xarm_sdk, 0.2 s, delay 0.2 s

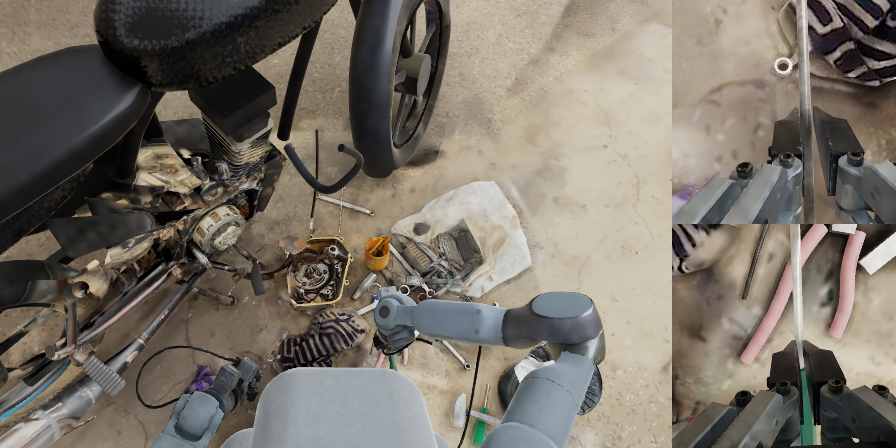R 373 -156 90, 2 -6 -100, 14 -99 6, 5. L 314 185 82, 48 -30 -82, -52 -85 1, 9. Camera -12 13 1475, 48 -2 -88, -1 -100 2
right.set_servo_cartesian([373.2, -156.0, 90.3, 176.3, -0.5, 8.0])
right.set_gripper_position(42)
left.set_servo_cartesian([313.8, 185.4, 81.8, 179.4, -34.6, -31.0])
left.set_gripper_position(79)

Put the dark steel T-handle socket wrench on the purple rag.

right.set_servo_cartesian([383.6, -93.6, 88.2, 180.2, -0.6, 8.0])
right.set_gripper_position(0)
left.set_servo_cartesian([294.8, 238.8, 85.1, 179.0, -33.6, -19.7])
left.set_gripper_position(0)
